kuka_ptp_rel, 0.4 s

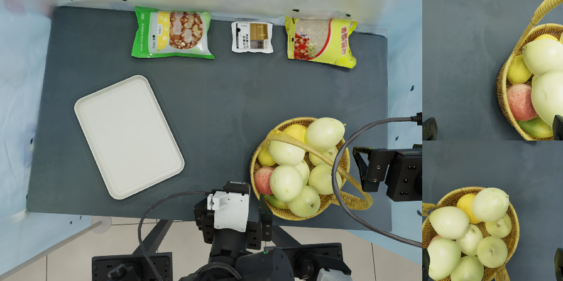R joints -13 77 97 -83 -6 -11, 276 -275 308, 46 0 -89, -1 -100 0, 98. L joints -67 75 62 -45 -28 -57, 200 -36 197, 62 -25 -74, -10 -97 24, 90. Camera 268 24 711, 10 -3 -99, -5 -100 2

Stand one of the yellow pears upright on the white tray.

L: PTP_REL {A1 -7.57, A2 8.28, A3 -0.22, A4 8.96, A5 -5.51, A6 -6.05}
L: GRIP(90.7)
